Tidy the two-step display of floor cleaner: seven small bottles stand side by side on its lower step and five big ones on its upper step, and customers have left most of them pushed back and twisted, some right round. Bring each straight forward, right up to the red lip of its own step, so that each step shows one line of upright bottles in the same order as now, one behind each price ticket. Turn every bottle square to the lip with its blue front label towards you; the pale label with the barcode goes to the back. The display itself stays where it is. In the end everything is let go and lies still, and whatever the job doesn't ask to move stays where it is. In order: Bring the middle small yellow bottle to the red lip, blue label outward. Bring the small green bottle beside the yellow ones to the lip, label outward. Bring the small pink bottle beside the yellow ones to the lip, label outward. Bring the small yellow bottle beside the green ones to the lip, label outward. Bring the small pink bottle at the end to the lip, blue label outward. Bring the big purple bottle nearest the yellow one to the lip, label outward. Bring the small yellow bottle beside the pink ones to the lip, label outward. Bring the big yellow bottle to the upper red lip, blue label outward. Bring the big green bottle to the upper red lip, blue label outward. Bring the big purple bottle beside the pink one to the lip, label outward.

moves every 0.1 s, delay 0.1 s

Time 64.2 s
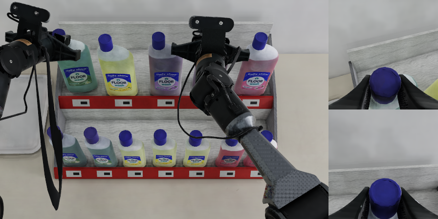C561 R526668391511545589599500487030 L441667390527559576594501466029

R505469485507507500490 L504470487508511498490
R504470489507504500490 L504471491507506498490
R504472492507503500490 L503472494507503497490
R505482494505502499490 L503483495505501497490
R504491494503502499490 L503493495502501498490
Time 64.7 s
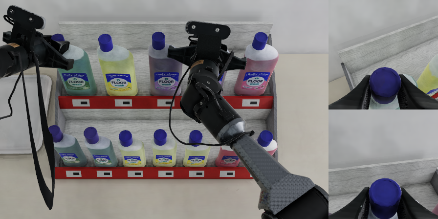C561 R526668387517544588598501480030 L441667387536558573589502455029

R504496495501502499490 L504498495500501498490
R504501495499502499490 L504504495498502498490
R504500496499501499519 L504503495498502498519
R504499496499501498519 L504502495499501498519
R504499496499502498515 L505501495499502498515
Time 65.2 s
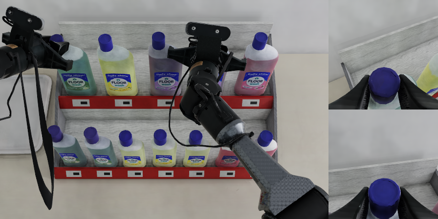C561 R526668387518543589598501480032 L440668387536557573589502455031

R504499496 L505501495
R504499496 L505498496
R504499496 L504499496
R503499496 L503499496
R499492490500500499509 L497492492499501499509
